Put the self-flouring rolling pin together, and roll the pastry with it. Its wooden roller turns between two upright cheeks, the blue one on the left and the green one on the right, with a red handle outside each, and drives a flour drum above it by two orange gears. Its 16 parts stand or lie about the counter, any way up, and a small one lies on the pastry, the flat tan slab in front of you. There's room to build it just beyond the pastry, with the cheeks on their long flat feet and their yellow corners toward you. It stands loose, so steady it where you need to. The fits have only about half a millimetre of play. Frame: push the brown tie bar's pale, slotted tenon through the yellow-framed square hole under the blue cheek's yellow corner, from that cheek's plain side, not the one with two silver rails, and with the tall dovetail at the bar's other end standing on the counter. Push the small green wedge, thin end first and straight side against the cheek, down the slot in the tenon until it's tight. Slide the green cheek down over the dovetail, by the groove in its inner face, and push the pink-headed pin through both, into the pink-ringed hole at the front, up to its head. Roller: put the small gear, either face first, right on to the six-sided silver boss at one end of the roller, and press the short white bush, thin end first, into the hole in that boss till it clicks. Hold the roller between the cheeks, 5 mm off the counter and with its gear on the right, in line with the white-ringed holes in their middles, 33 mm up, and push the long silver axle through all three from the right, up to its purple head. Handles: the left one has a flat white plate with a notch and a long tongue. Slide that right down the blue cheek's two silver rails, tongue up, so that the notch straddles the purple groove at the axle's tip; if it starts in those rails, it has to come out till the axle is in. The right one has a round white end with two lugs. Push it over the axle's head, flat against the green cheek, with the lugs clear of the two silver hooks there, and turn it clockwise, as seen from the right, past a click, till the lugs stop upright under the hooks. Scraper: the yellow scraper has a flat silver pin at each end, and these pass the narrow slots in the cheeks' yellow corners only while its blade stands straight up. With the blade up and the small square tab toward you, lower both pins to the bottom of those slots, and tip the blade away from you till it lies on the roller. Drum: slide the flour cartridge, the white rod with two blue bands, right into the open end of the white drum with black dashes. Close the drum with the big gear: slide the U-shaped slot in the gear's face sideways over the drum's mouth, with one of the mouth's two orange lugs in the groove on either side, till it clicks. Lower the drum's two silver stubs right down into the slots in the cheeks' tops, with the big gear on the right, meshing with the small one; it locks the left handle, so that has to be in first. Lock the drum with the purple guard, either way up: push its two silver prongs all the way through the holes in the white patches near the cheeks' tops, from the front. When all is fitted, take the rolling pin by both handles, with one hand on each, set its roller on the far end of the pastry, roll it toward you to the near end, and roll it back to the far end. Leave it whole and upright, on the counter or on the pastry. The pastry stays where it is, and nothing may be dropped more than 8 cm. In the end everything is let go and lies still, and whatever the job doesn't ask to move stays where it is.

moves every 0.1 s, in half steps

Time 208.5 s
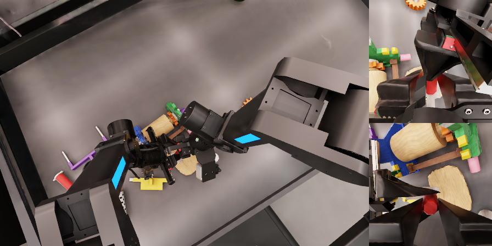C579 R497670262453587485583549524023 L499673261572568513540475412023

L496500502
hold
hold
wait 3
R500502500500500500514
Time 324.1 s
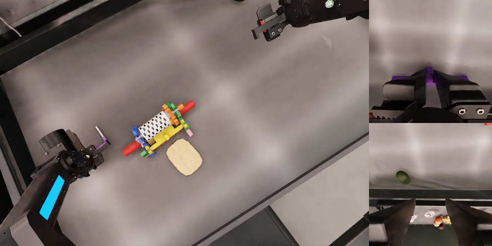C579 R545610325477587543413502451046 L427689255490599512422499438011

L502500501500502500487
L501500498500500500491
L501500498500500500491
L501500498500500500491
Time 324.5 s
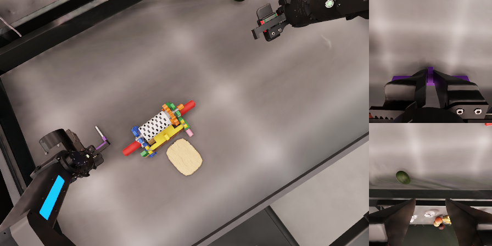C579 R545610325477587543413502451046 L427689255490599512422499438010

hold
hold
hold
hold
R486512499494506505500 L501492498
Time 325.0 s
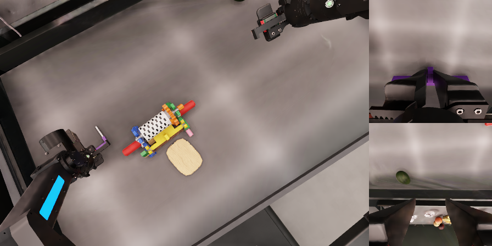C579 R545610325477587543413502451046 L427689255490599512422499438010

R470524497487514510500 L501484498
R444552491474530518500 L502460507
R428572487462542524500 L504436518
R417592478453554527495 L519408531
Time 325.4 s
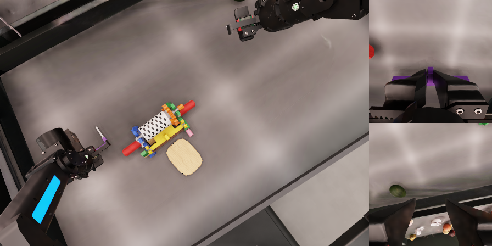C579 R536618325475590536407488466046 L429684254491599510421499438010

R414602471448560526495 L534394535
R418610459447564521500 L555386536
R424612454448566516500 L568382533504498505491
R433614446448568509500 L587398527504498505491
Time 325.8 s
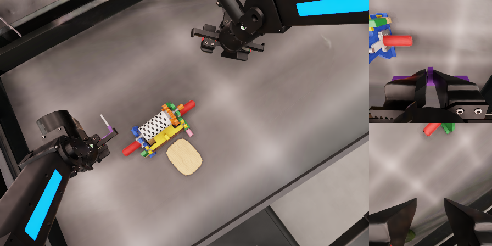C579 R518640318473595515406471516042 L441661260489599511420498439010

R440616440448568506500 L601414525506498505491
R449618430448568499500 L616440518506498505491
R459618425449568495500 L625454520508498506491
R470608423454564491500 L629468513510496507491
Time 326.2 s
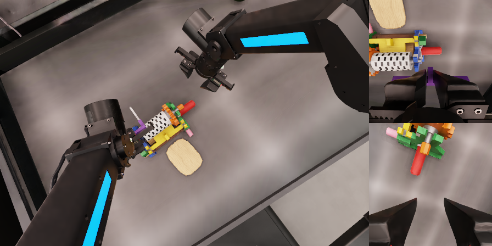C579 R507659309474597498419479555042 L462651261488599512419497441010

R479600425458558486500 L630476506511496506491
R488574442470544487500 L621496497514496505491
R500554453476532489500 L613514492514496505491
R505530476486518492500 L585536493512494504491
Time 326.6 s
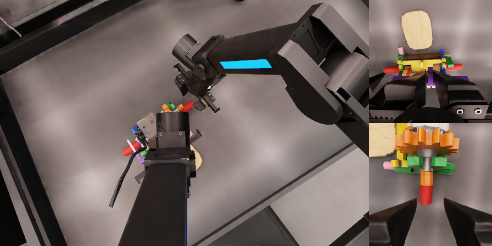C579 R503674299477596487439496579042 L491653257486598516418497443010

R508516486492508494500 L558550498513494502491
R510510487496502495500 L523564502510494503491
R510510487 L504566508508496503491
R510510487 L497546515506496502491
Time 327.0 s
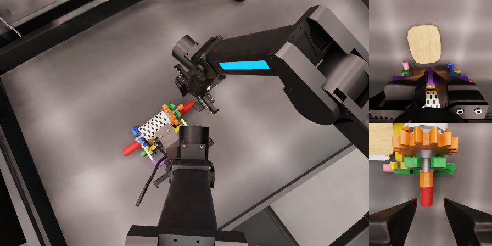C579 R502674298477596486440497580042 L497666255485597518419498442010

R510508487 L495528516506496502491
R510508490 L495510516506496502491
R508506493 L495502514506498502491
R504504495 L493496512506498502491
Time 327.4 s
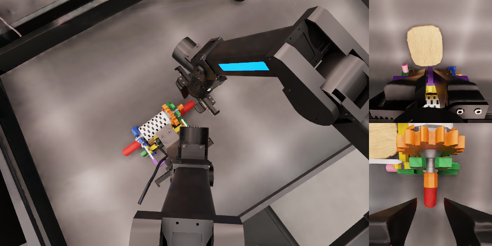C579 R503675297478597485440499580042 L497668256485597519419499441010

L494496511
L494496508
L496496509
L494496508
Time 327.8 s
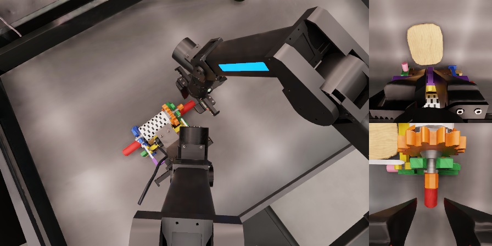C579 R503675297479597485440499580042 L496668256484597520419499441010

L497496508
L499498504
hold
hold
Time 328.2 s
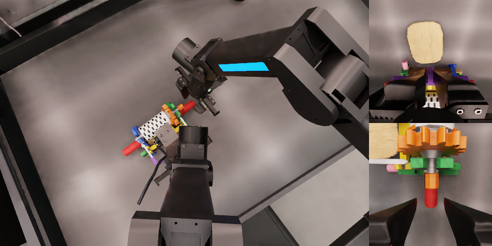C579 R503675297479597485440499580042 L496668257484597520420499440010

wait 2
R500506500
R497514500
R493524500
R488530499
